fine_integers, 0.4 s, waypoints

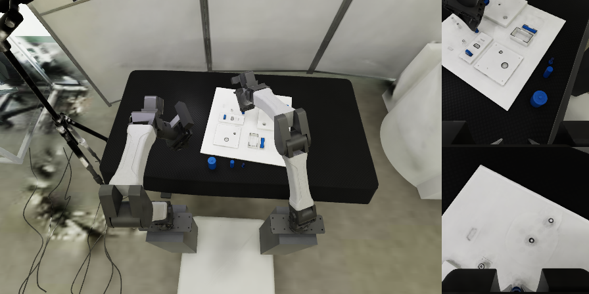R 513 -59 35, 51 19 -84, 35 -94 0, 9. L 259 178 168, 27 -61 -74, -91 -41 0, 30. Camera -175 28 955, 47 2 -88, 2 -100 -1
51274,-5911,3463,-28697,-5184,-8530,932,25866,17761,16837,21967,-14244,8386,3024

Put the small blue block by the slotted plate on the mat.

34516,-8210,7150,-27871,-7119,-8489,0,25865,17759,16835,21951,-14237,8386,2976
